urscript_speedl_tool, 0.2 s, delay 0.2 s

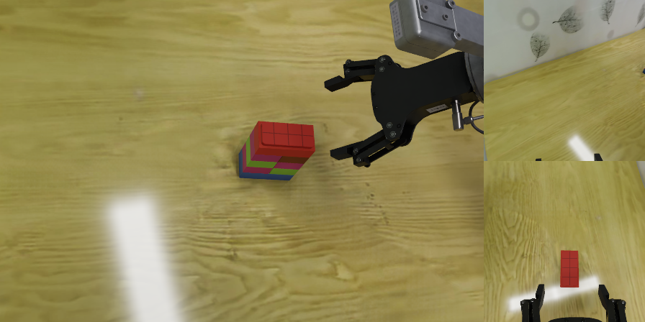R 236 562 290, -63 78 -2, -3 0 100, 70. L -233 568 89, 25 60 76, 95 2 -32, 70. Camera 713, 21 90 37, 97 -23 0

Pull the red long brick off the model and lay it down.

speedl(in_tool([-0.005, -0.001, 0.114, -0.01, 0.04, -0.04]), a=5) # right
rq_move(82) # right
speedl(in_tool([0.000, 0.000, 0.000, 0.00, 0.00, 0.00]), a=5) # left
rq_move(0) # left
